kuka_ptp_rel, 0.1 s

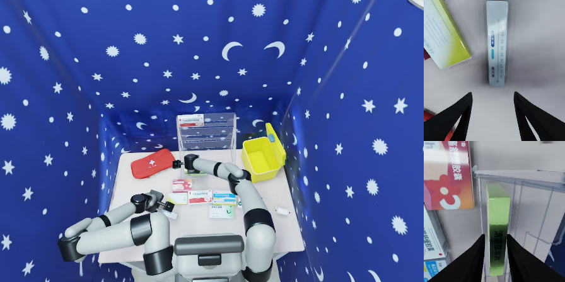R joints -63 -8 -83 -54 14 51 -43, 498 62 87, 13 -1 -99, 99 0 13, 28. L joints -20 90 -52 -136 -28 18 -52, 304 261 79, 7 -2 -100, -92 38 -7, 52. Camera -122 0 1321, 55 -3 -84, -5 -100 0

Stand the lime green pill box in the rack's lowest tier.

R: PTP_REL {A1 -0.27, A2 0.04, A3 0.05, A4 -0.28, A5 0.14, A6 0.40, A7 -0.11}
R: GRIP(28.5)
L: PTP_REL {A1 0.33, A2 -1.28, A3 -0.12, A4 1.04, A5 -0.74, A6 0.06, A7 0.21}
L: GRIP(48.1)
